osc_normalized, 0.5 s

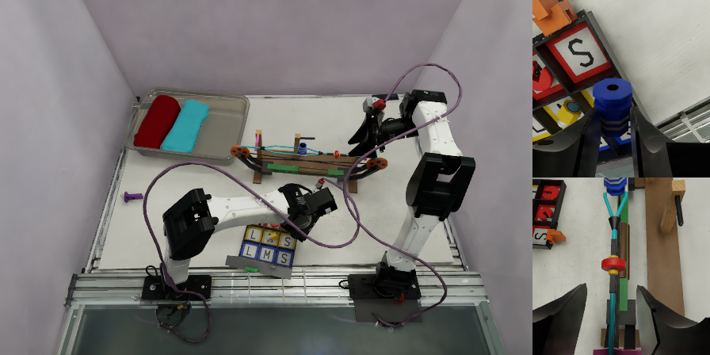R 363 -221 210, 8 92 -39, 99 -13 -9, 43. L 150 -52 67, 26 -17 -95, -63 -78 -4, 24. Camera -172 23 944, 51 2 -86, 0 -100 -2

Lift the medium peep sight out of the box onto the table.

[0.000, 0.000, 0.000, 0.000, 0.000, 0.000, -0.06, 0.188, -0.338, -0.095, -0.035, -0.017, -0.482, 1.00]
